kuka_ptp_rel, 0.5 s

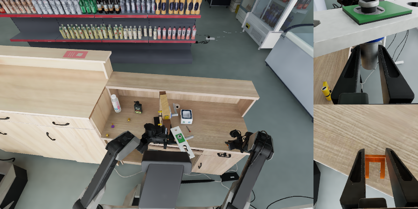R joints -33 138 -66 -16 37 -44, 414 -499 53, 61 25 -75, 36 -93 -3, 24. L joints -40 140 -72 -66 -56 9, 320 -108 255, -11 -99 2, -99 11 -1, 20. Camera -59 5 1013, 65 1 -76, 1 -100 0

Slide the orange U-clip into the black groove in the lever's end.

R: PTP_REL {A1 11.66, A2 -14.38, A3 -1.60, A4 13.73, A5 -10.49, A6 10.82}
R: GRIP(0.0)
L: GRIP(0.0)
